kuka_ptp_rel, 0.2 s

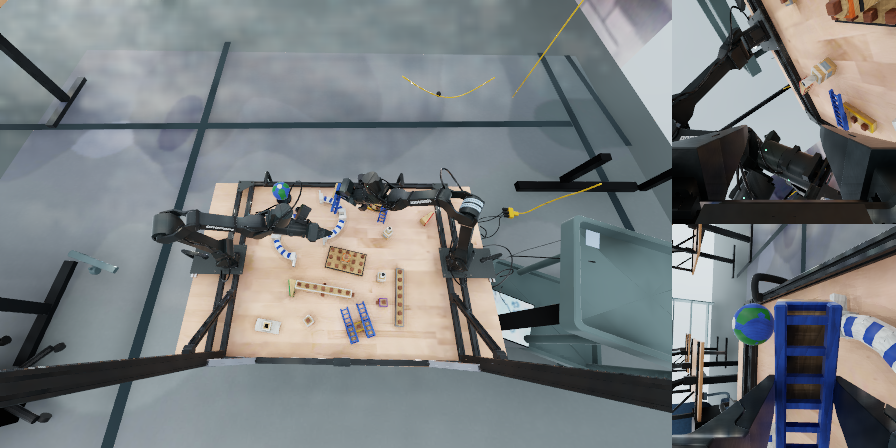R joints -30 110 64 17 -7 74, 253 15 138, 33 82 -47, 2 -51 -86, 31. L joints 15 75 35 18 10 -57, 62 61 197, 4 -93 -36, 47 34 -82, 58. Camera -290 22 1046, 41 1 -91, 2 -100 0

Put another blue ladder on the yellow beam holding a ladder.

R: PTP_REL {A1 -0.91, A2 1.22, A3 3.59, A4 -7.80, A5 0.57, A6 -0.61}
R: GRIP(0.0)
L: PTP_REL {A1 -3.06, A2 -1.53, A3 0.21, A4 -5.56, A5 -1.18, A6 3.13}
L: GRIP(59.0)
